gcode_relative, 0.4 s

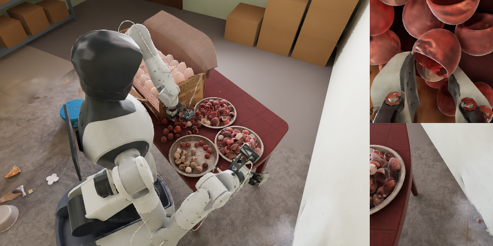R 458 -344 288, 93 25 -27, 26 -97 -3, 126. L 327 236 24, 13 13 -98, -81 -56 -18, 26. Camera 3 -717 1123, 25 61 -75, 93 -38 0

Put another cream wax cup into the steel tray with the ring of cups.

T2 G91 G1 X-3.7 Y-3.4 Z27.3 A0.0 B0.0 C0.0 S10.4
